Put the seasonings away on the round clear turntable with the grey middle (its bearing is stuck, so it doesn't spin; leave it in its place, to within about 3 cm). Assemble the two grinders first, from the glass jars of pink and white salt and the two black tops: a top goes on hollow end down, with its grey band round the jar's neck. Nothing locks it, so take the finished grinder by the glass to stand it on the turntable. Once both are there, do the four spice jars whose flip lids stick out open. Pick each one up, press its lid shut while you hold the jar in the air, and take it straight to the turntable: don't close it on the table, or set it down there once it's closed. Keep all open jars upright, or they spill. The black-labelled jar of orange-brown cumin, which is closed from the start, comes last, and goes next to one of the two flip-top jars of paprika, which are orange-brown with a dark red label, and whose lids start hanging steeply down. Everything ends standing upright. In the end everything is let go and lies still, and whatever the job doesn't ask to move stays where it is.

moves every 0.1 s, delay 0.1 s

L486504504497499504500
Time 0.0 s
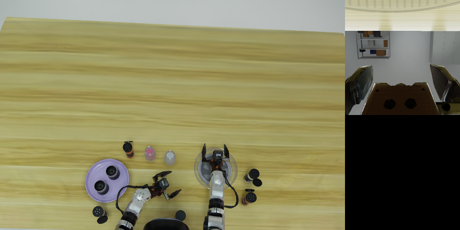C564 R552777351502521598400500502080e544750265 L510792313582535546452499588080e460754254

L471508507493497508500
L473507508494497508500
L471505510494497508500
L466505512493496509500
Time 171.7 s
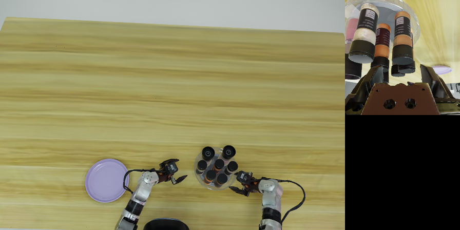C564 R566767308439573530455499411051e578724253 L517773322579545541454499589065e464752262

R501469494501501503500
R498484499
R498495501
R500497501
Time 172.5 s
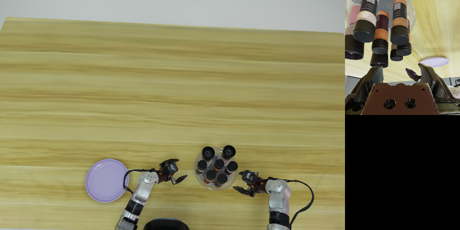C564 R567757306437572531455499411051e580717249 L517773322579545541454499589065e464752262

hold
hold
hold
hold
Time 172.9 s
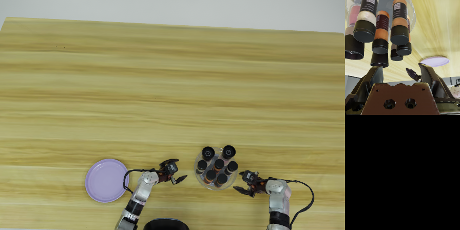C564 R567757306437571531455499411051e580717249 L517773322579545541454499589065e464752262

hold
hold
hold
hold
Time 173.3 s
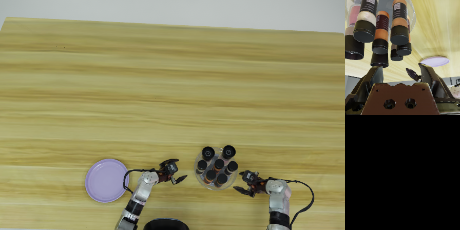C564 R567757306437571531455499411051e580717249 L517773322579545541454499589065e464752262

hold
hold
hold
hold
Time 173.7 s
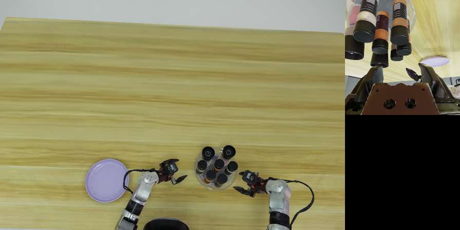C564 R567757306437571531454499411051e580717249 L517773322579545541454499589065e464752262

done
